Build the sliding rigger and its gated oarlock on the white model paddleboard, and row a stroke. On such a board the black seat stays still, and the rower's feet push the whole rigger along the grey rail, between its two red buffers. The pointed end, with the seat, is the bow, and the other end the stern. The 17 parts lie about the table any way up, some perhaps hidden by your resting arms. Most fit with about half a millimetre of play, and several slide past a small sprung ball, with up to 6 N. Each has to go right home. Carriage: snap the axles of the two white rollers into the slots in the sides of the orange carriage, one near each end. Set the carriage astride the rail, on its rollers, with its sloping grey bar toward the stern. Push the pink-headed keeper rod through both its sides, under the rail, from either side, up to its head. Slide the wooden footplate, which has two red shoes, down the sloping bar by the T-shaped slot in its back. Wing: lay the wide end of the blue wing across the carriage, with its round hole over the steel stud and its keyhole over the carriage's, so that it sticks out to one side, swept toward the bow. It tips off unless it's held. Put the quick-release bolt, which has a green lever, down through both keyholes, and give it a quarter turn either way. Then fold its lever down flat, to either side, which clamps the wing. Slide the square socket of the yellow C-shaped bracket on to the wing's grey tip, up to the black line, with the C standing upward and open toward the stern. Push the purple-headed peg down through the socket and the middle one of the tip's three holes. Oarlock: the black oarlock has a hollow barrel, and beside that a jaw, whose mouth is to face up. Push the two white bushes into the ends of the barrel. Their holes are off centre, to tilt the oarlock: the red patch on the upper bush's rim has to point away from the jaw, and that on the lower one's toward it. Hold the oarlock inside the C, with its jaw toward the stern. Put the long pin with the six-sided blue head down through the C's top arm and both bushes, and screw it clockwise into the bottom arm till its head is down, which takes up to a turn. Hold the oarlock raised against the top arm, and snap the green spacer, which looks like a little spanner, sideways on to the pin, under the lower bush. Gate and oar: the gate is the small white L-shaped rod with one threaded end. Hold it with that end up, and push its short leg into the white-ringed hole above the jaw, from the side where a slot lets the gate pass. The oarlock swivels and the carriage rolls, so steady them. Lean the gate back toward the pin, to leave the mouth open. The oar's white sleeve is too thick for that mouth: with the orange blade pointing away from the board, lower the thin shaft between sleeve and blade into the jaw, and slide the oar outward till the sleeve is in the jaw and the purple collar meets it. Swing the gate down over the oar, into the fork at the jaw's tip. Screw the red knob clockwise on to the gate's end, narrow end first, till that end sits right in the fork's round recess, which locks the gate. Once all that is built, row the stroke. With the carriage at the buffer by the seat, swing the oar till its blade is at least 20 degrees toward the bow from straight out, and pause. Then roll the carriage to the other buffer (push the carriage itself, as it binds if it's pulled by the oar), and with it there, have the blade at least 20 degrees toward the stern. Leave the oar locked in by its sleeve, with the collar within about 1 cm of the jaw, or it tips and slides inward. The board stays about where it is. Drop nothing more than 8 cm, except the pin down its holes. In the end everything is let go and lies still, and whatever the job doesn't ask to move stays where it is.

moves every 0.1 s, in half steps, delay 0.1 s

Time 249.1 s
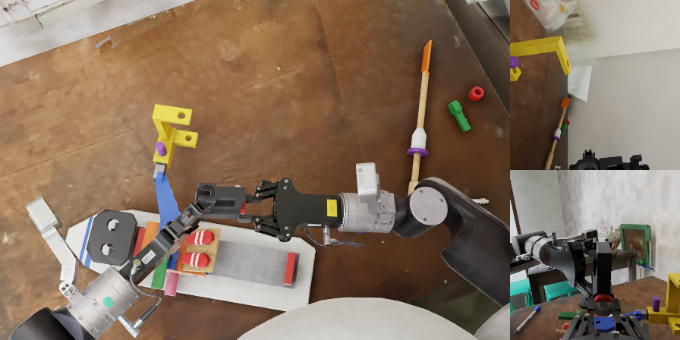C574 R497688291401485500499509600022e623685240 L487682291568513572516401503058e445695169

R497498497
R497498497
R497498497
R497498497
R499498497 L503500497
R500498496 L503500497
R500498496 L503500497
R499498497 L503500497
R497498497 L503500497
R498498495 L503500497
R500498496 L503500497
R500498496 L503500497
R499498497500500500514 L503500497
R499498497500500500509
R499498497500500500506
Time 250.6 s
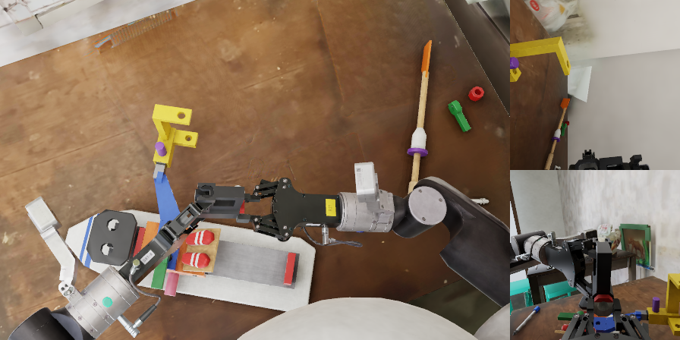C574 R497688291401486501499509600026e623685240 L487682291568513572515401503059e445695169

R498498495
R498498495
R498498495
R512500496
R526502495
R542506504 L497502503
R551506507 L495502502
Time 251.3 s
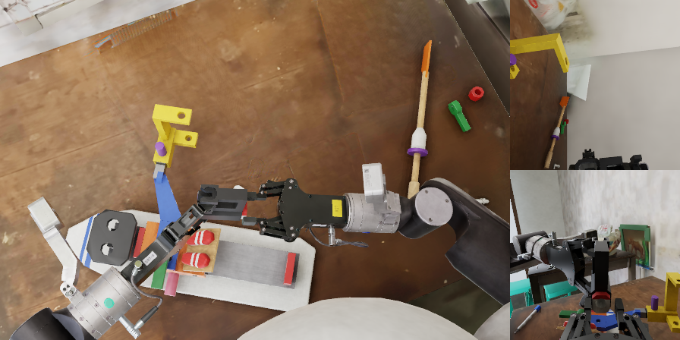C574 R502688291401485500499509600029e625683239 L488682290569513571515401503059e445695168

R558502521 L495502502
R564496529500502496500 L495502502
R554496528 L495502502
R551492529500502496500 L495502502
R557488535 L497502503
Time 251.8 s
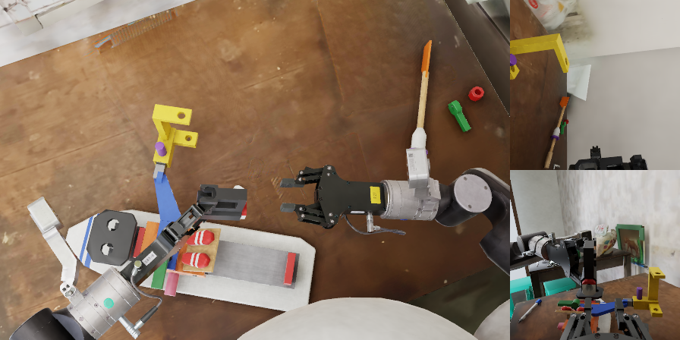C574 R514686296401486501500509600029e630676238 L488682291569513571515401503059e445695168

R561488537498502495500
R540494524
R540494524
R548488530499502497500
R548490532
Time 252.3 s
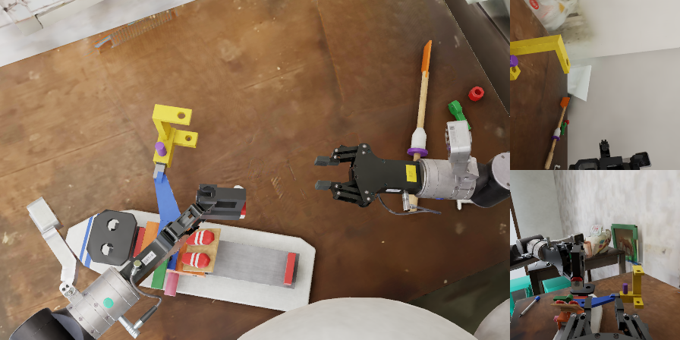C574 R527682304401488502501510599029e634671238 L487682291569513571515401503059e445695168

R540492524
R522498515
R519498512501502498500
R521494513
R520496514
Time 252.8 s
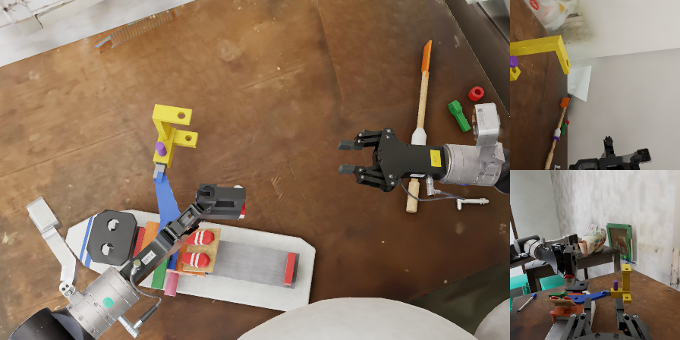C574 R534680308401489503502510599029e636668238 L487682291569513572515401503059e445695168

R517498511499502497500
R515498510e512480507
R512496507e513478511
R512500507
R512498509
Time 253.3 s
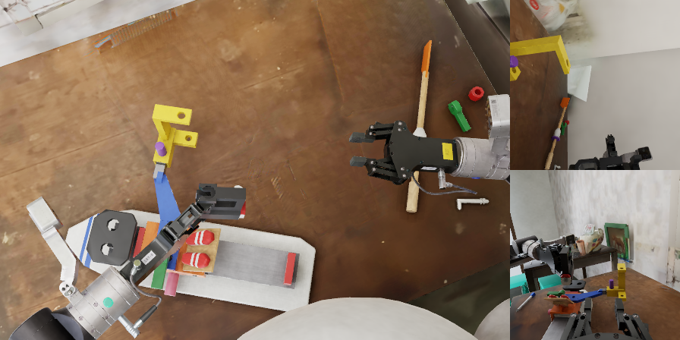C574 R538679311401490504503510599029e637665239 L487682291569513572515401503059e445695169

R512498509
R507498505
R503500503e505490504
Re505490504
hold
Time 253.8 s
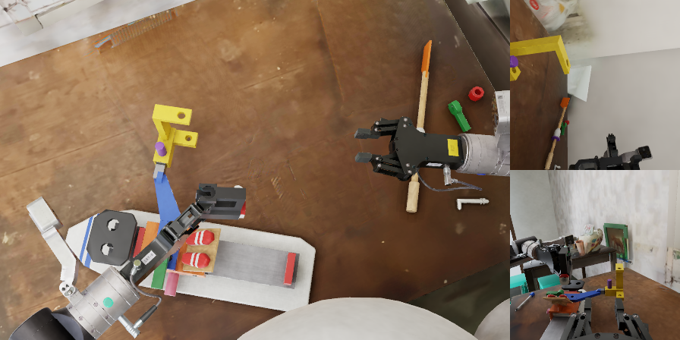C574 R539679312401490504503510599029e638664240 L487682291569513572515401503059e445695169

hold
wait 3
L503498503502500501490e499500502
L513494511505502504490e494502515
L525488523512504509490e484504530
L539480533518508516490e475502546
